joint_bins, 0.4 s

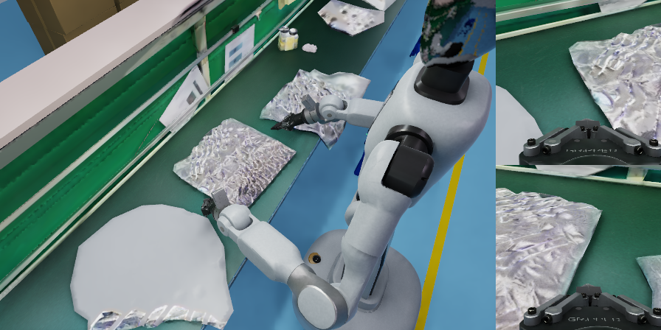R joints -77 65 21 103 20 -36 -2, 512 -233 42, 77 18 -61, 23 -97 0, 0. L joints 70 -45 -14 -95 -36 28 11, 548 245 54, 71 -36 -61, -46 -89 -1, 0. Camera 47 786 1119, 32 -55 -77, -86 -50 0

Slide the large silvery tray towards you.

133 122 120 124 138 132 136 0 114 124 136 142 132 126 135 0
